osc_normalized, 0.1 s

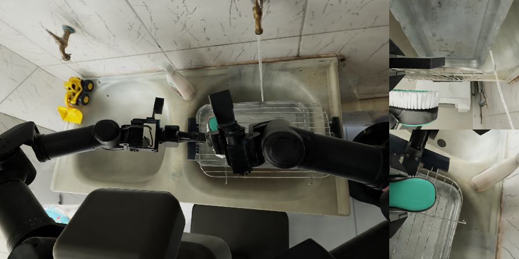R 333 -51 190, 40 38 -84, 34 -91 -25, 46. L 332 23 130, 5 -91 -42, 2 -42 91, 14. Camera 145 -196 867, 27 30 -91, 8 -95 -29

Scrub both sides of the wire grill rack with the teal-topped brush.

[0.002, 0.011, -0.036, 0.003, -0.003, -0.001, 0.97, 0.000, 0.000, 0.000, 0.000, 0.000, 0.000, 1.00]
